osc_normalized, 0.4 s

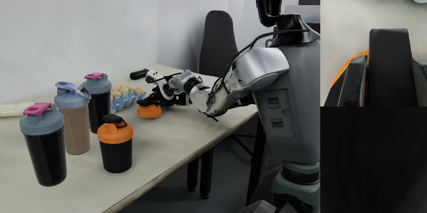R 453 -62 45, 95 30 -4, 30 -95 -3, 78. L 443 59 53, 79 27 -55, 32 -95 -1, 29. Camera -230 706 411, 63 -68 -37, -73 -68 0

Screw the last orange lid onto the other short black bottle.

[-0.134, -0.002, 0.091, -0.046, -0.076, 0.009, 0.11, -0.186, 0.049, 0.167, 0.071, -0.090, -0.650, 1.00]
